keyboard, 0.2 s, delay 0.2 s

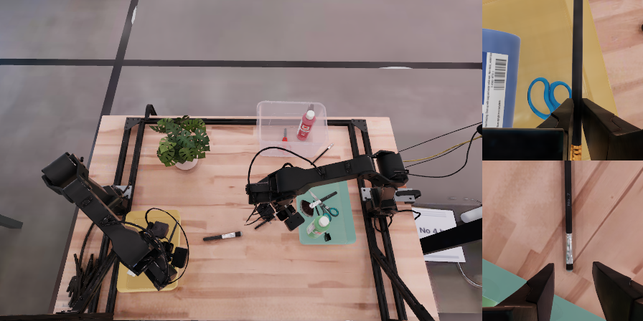R 122 943 272, 0 100 0, -55 0 83, 27. L -236 943 138, 9 98 17, 96 -4 -26, 7. Camera 1035, 0 90 43, 100 0 0

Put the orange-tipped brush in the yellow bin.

L> f15 s2 x7
